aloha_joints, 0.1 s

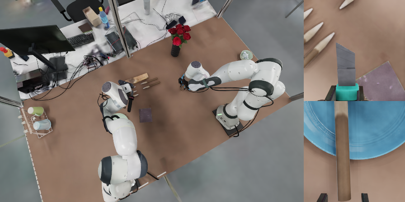R joints 49 2 -19 -148 14 150 83, 382 -291 87, -6 10 -99, -91 -41 1, 41. L joints 70 -25 -96 -123 -50 122 52, 465 190 225, -4 -31 -95, -75 -62 23, 26. Camera 56 210 1343, 26 -14 -96, -46 -89 0
[1.226, -0.433, -1.668, -2.151, -0.875, 2.124, 0.906, 0.30, 0.853, 0.039, -0.329, -2.575, 0.237, 2.612, 1.449, 0.46]

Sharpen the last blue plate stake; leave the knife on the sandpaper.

[1.226, -0.433, -1.668, -2.151, -0.875, 2.124, 0.906, 0.00, 0.852, 0.129, -0.312, -2.571, 0.313, 2.699, 1.371, 0.46]
